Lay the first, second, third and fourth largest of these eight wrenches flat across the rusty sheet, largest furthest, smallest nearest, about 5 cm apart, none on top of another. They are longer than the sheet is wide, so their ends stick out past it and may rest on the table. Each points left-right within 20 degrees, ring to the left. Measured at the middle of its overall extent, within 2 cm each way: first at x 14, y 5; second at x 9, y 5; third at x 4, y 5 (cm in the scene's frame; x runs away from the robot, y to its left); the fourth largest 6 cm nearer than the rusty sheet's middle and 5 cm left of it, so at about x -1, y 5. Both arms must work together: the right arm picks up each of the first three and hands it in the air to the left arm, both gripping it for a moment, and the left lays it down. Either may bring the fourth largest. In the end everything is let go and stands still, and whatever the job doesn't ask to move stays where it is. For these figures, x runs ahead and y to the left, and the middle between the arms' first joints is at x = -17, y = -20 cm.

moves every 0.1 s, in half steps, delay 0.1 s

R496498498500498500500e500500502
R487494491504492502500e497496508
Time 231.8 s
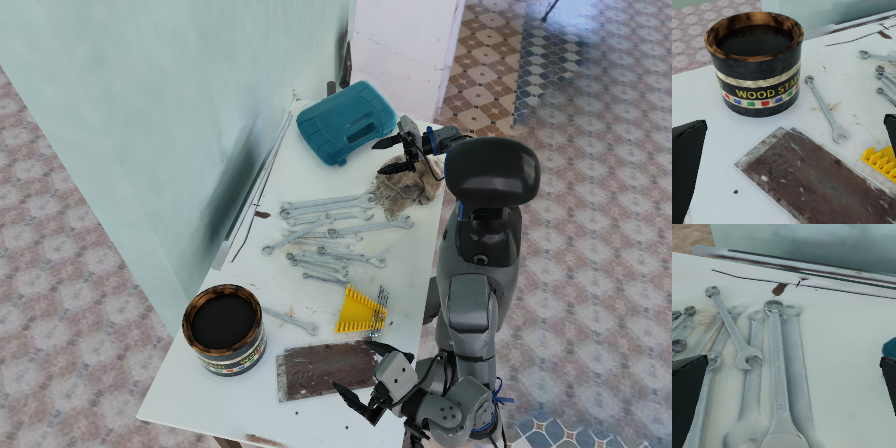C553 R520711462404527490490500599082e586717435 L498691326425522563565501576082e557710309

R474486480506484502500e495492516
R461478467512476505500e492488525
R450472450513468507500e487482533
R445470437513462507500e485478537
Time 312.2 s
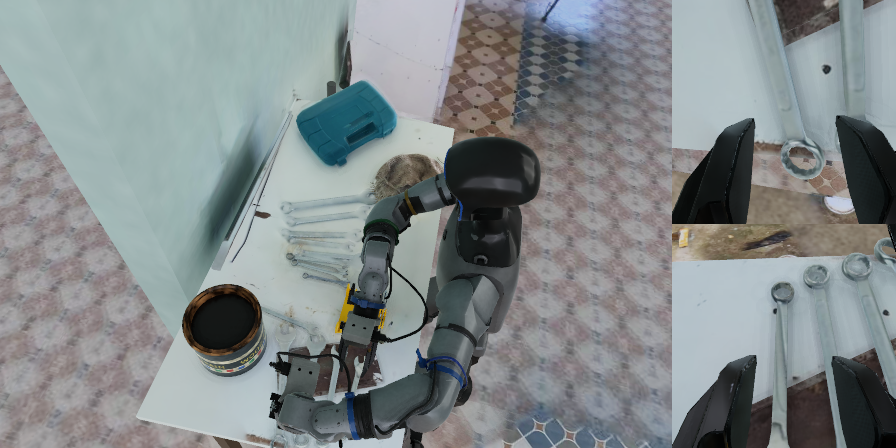C553 R503727334476562425404495527036e526697410 L471732321485593532594524475037e527677307

hold
hold
hold
hold
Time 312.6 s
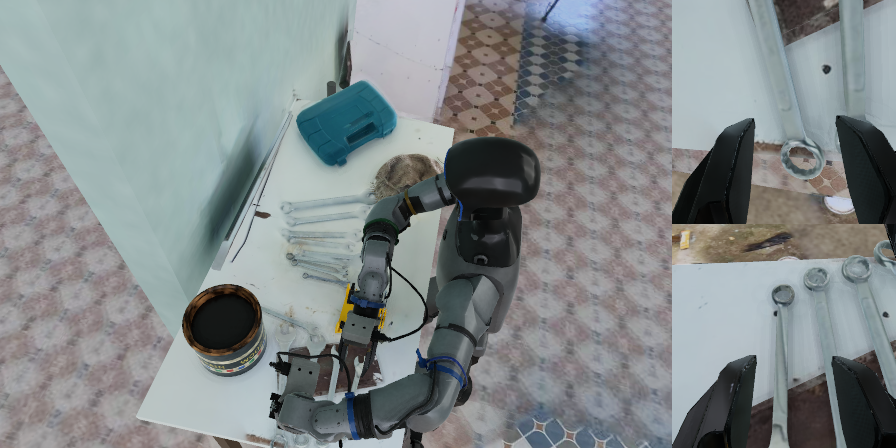C553 R503727334476562425404496527036e526697410 L471732321485593532594524475037e527677307

hold
hold
hold
hold
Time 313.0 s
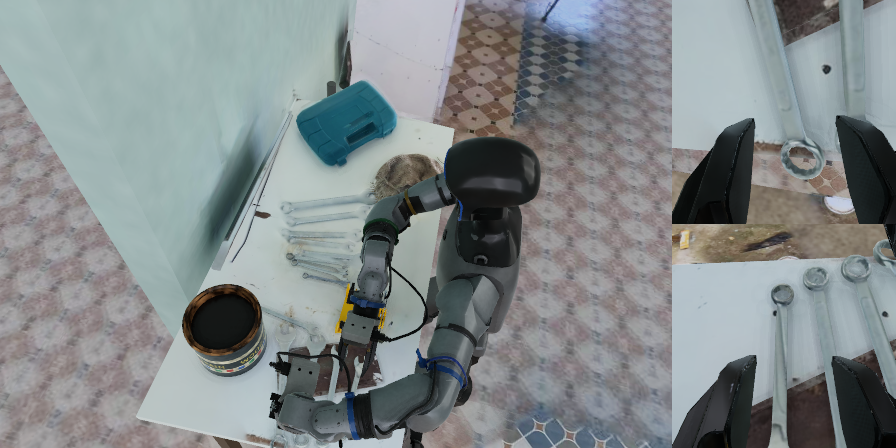C553 R503727334476562425404496527036e526697410 L471732321485593532594524475037e527677307

hold
hold
hold
hold
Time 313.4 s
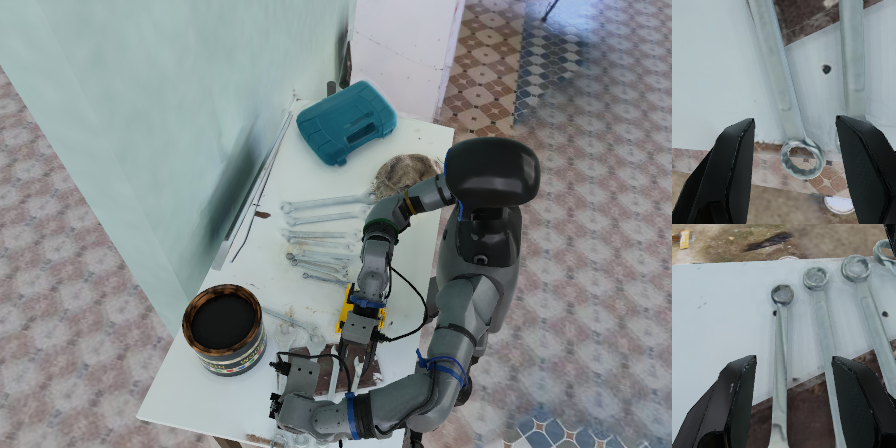C553 R503727334476562425404496527036e526697410 L471732321485593532594524475037e527677307

hold
hold
hold
hold
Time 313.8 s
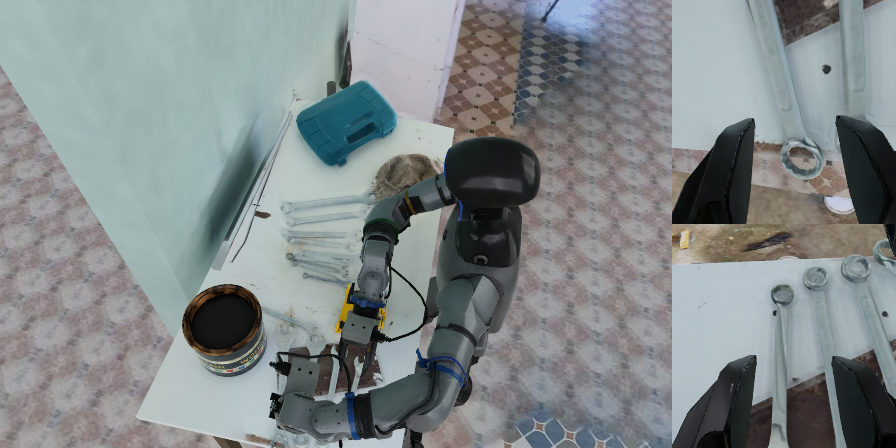C553 R503727334476562425404496527036e526697410 L471732321485593532594524475037e527677307

done
